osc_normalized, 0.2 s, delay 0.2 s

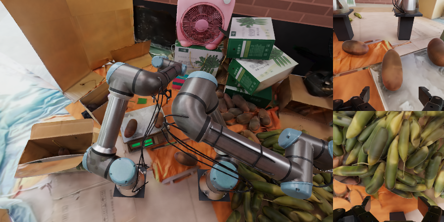R 22 -509 386, 0 0 -100, -100 9 0, 84. L 533 93 184, -77 3 -64, 4 100 0, 88. Camera -195 43 1211, 54 0 -84, 4 -100 2

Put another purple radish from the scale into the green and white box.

[0.000, 0.000, 0.000, 0.000, 0.000, 0.000, -0.94, 0.000, 0.000, 0.000, 0.000, 0.000, 0.000, -1.00]
